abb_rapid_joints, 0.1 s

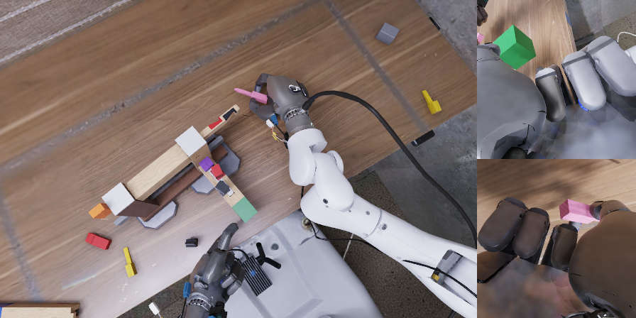R joints -48 -14 -27 -98 -42 -55 1, 635 -202 43, 54 33 -77, -53 85 0, 12, tips -19 -153 231, -16 -170 231, -4 -138 138, 19 -142 130, 32 -145 124. L joints 62 56 27 -129 -107 32 42, 378 15 98, 28 -96 -4, -7 2 -100, 59, tips -55 134 231, -53 202 232, -18 138 131, 4 142 127, 22 144 123. Camera 386 2 768, 18 -11 -98, -54 -84 0
T_ROB_R: MoveAbsJ [-47.5,-14.5,-26.8,-97.8,-42.3,-54.9,0.9], vmax, fine, tool0;
T_ROB_R: g_MoveTo 12.1;
T_ROB_R: Set_thumb [-19.4,-153.0,231.0];
T_ROB_R: Set_index [-15.8,-169.6,230.8];
T_ROB_R: Set_middle [-4.0,-138.1,138.4];
T_ROB_R: Set_ring [18.7,-141.9,130.0];
T_ROB_R: Set_little [32.5,-145.1,123.9];
T_ROB_L: MoveAbsJ [62.4,55.6,27.4,-129.3,-107.1,32.1,41.7], vmax, fine, tool0;
T_ROB_L: g_MoveTo 59.1;
T_ROB_L: Set_thumb [-55.3,134.1,231.4];
T_ROB_L: Set_index [-53.4,201.7,231.7];
T_ROB_L: Set_middle [-18.4,138.3,130.6];
T_ROB_L: Set_ring [4.3,141.9,127.0];
T_ROB_L: Set_little [22.4,144.5,123.3];

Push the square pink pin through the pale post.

T_ROB_R: MoveAbsJ [-47.4,-14.9,-27.1,-99.2,-42.7,-55.6,1.6], vmax, fine, tool0;
T_ROB_R: g_MoveTo 0.0;
T_ROB_L: g_MoveTo 61.7;
T_ROB_L: Set_thumb [-55.3,134.2,231.4];
T_ROB_L: Set_index [-53.4,201.6,231.7];
T_ROB_L: Set_little [22.3,144.7,123.1];
